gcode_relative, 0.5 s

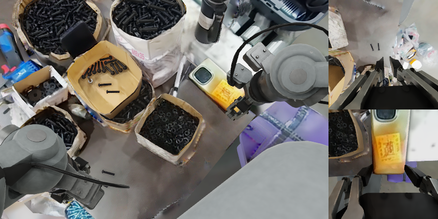R 233 -288 84, 16 3 -99, 14 -99 0, 78. L 287 131 131, 0 0 -100, -40 92 0, 14. Camera 109 33 964, 24 -18 -95, -59 -81 0

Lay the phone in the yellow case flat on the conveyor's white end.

T1 G91 G1 X2.8 Y-66.2 Z2.2 A0.0 B0.2 C-9.8 S36.6
T2 G91 G1 X0.0 Y0.0 Z0.0 A0.0 B0.0 C0.0 S15.2
